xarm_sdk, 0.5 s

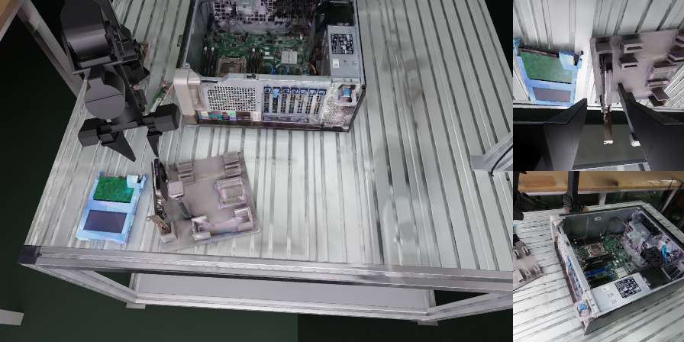R 299 -168 133, 35 -17 -92, 64 76 11, 46. Camera 710 -277 749, -31 34 -89, 74 67 0
arm.set_servo_cartesian([299.2, -167.6, 132.7, 173.3, 22.1, 137.4])
arm.set_gripper_position(455)

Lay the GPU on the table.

arm.set_servo_cartesian([315.3, -175.7, 103.6, 175.4, 23.5, 141.7])
arm.set_gripper_position(452)
